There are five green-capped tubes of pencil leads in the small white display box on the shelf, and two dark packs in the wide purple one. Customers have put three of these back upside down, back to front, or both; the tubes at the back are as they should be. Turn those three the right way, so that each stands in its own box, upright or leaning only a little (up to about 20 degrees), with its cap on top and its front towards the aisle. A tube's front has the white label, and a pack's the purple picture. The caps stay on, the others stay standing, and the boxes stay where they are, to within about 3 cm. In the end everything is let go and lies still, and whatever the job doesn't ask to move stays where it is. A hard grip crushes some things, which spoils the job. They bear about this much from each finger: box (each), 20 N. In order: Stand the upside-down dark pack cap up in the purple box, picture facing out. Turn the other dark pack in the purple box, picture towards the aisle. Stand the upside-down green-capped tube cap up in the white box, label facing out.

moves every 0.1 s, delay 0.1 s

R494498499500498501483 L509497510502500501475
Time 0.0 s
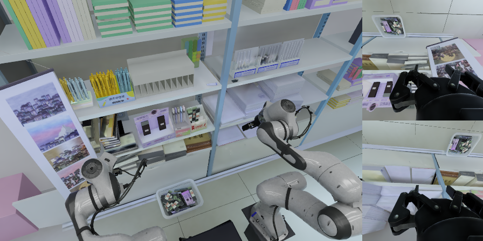C544 R597734468481587545408500462089e642693324 L407738391482588543406498466089e475694257

R489495497500496502483 L519495519504499502475
R482492496500494503486 L528492530506499502478
R476489494499492504500 L536492537507498502488
R474487494499491504500 L538492538508498501500
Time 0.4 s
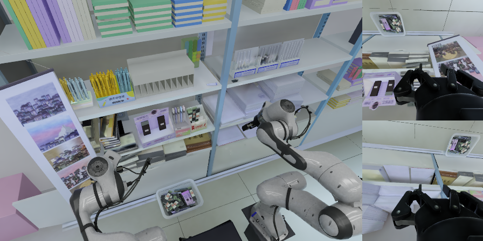C544 R594734467479587545409499460071e643693324 L411737395479587545406496465065e476693257

R473485494499490505500 L538493539508498500500
R472484493499489505500 L538493539508498500500
R473484493499489505500 L537493538508498500500
R472484494499489505500 L538493539508498500500
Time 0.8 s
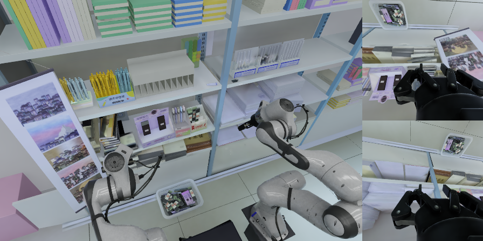C544 R587731465473586543412496453071e647693326 L421734405476583551407495464064e475692259

R472485494498489505500 L538492540508499500500
R473485494498489505500 L537491539508499500500
R472485495498488505500 L538489540507499499500
R472485495499488505500 L539489541507498499500
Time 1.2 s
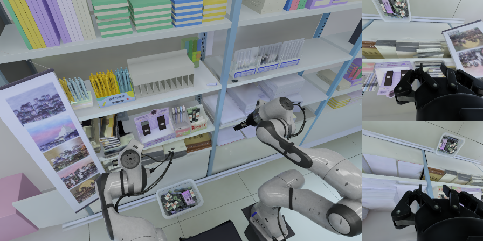C544 R580728463465584541417492445071e650693329 L431732414473578556407495463064e476689262

R472485495499489505500 L539489541507498499500
R472485495499489505500 L539489542508499499500
R471484495500489505500 L538489542508498499500
R472484496500489505500 L534489541508498499500
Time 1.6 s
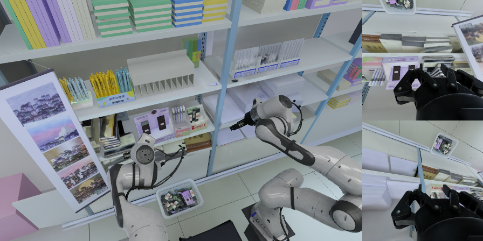C544 R572725461458583537422489438071e654692332 L442730424471573561408496462064e477685267

R471483497500489506500 L533489541507497500500
R471483498501489506500 L533488542507498500500
R471483499501490506500 L532488541507498500500
R470484499501490506500 L533488541508498500500
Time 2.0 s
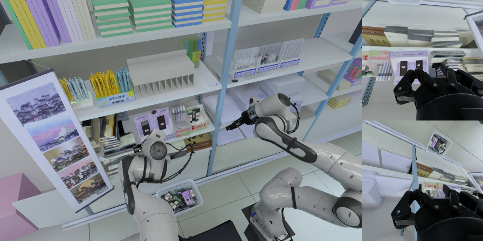C544 R565722459452581533429486431071e657690336 L452727434469569566408497461064e481682274

R470483499502490506500 L534488542508498500500
R470484499502490506500 L533488540508498501500
R470483499502489507500 L532488541508498501500
R469483498502489507500 L532488543508498501500
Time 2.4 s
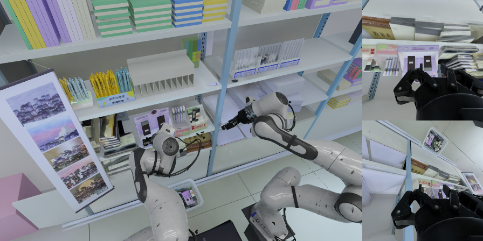C544 R558719457446579530436484425071e659689340 L461725444468564570408498460064e486680282

R471483499502490507500 L530489541507498501500
R472483499502490506500 L526492542506498501500
R474484500502491506500 L521494540505498500500
R476485500502492505500 L517496537504499499500
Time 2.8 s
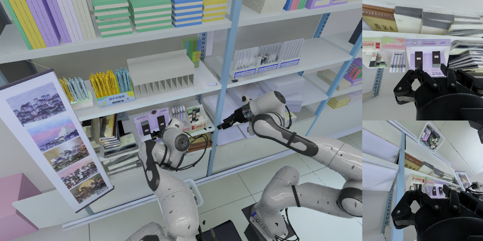C544 R550715455440575526443482420071e661687345 L470723454465559573409498459064e492680291

R479487501502493505500 L513496533503499499500
R482488502501494504500 L510497529503500499500
R485490502501495504500 L508498525
R488490503501496504500 L507499521
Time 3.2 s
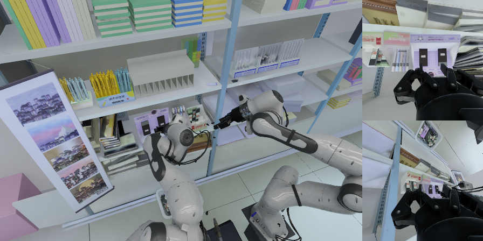C544 R546713454436573523448481417071e662686348 L473723462464557574409498458064e494679298

R489491503501497504500 L506500518
R490491503501497503500 L506499517
R490491502501497503500 L506499516
R490491503501497503500 L506499516
